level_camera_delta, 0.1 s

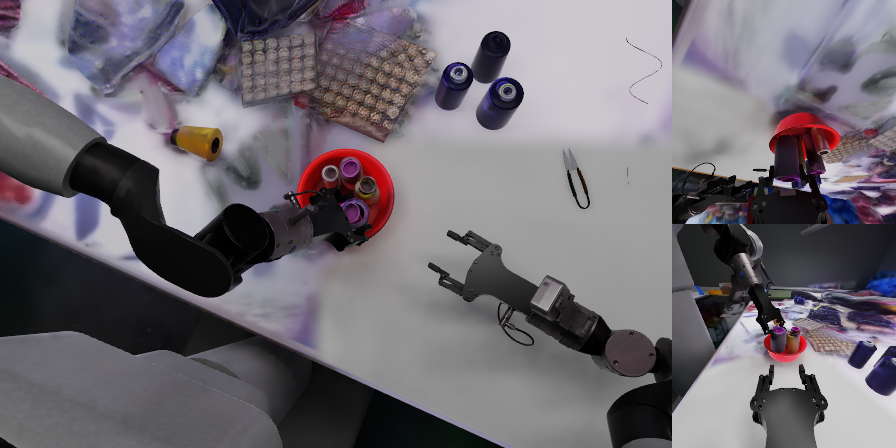R 122 752 69, -83 16 53, 52 -5 85, 47. L -16 748 128, 51 82 27, -48 1 88, 47. Camera 856, -5 99 15, 100 5 0

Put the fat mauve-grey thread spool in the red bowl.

R500500500500500500501 L499508501500500500483
